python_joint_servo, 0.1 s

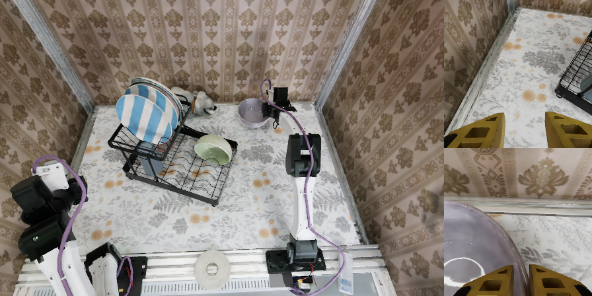R joints 0 143 119 -17 -4 -3, 663 -300 67, 75 6 -66, 6 -100 -2, 10. L joints 32 34 54 -54 12 8, 197 385 270, 80 25 -55, 30 -95 0, 30. Camera -136 -34 924, 56 -3 -83, -4 -100 1
right.servo_j([-0.006, 2.497, 2.084, -0.297, -0.072, -0.044])
right.gripper.move(0.010)
left.servo_j([0.560, 0.585, 0.945, -0.943, 0.209, 0.138])
left.gripper.move(0.030)

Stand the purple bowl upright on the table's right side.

right.servo_j([0.012, 2.502, 2.092, -0.333, -0.090, -0.037])
right.gripper.move(0.000)
